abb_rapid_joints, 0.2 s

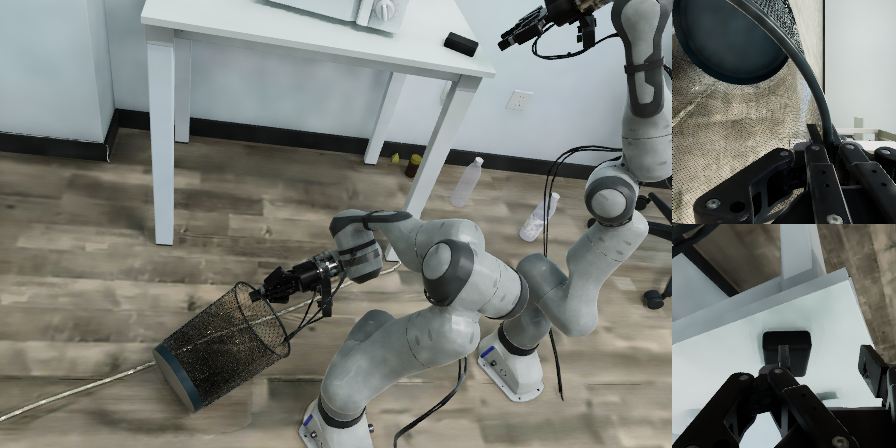R joints 91 -12 -61 -43 -1 71 -14, 426 -165 833, 41 41 -81, -67 74 3, 55. L joints 36 -28 -62 -166 50 108 -46, 286 437 234, -2 98 -21, 8 21 98, 8. Camera -394 794 1301, 56 -44 -70, -42 -88 22
T_ROB_R: MoveAbsJ [90.8,-12.4,-61.1,-42.9,-1.2,70.8,-13.8], vmax, fine, tool0;
T_ROB_R: g_MoveTo 54.6;
T_ROB_L: MoveAbsJ [35.7,-28.0,-61.7,-165.5,49.6,107.7,-46.5], vmax, fine, tool0;
T_ROB_L: g_MoveTo 7.6;

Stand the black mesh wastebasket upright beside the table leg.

T_ROB_R: MoveAbsJ [84.5,-16.3,-48.9,-47.3,-6.9,66.9,-8.3], vmax, fine, tool0;
T_ROB_R: g_MoveTo 54.7;
T_ROB_L: MoveAbsJ [28.3,-32.9,-54.9,-166.0,46.6,107.5,-40.5], vmax, fine, tool0;
T_ROB_L: g_MoveTo 0.0;
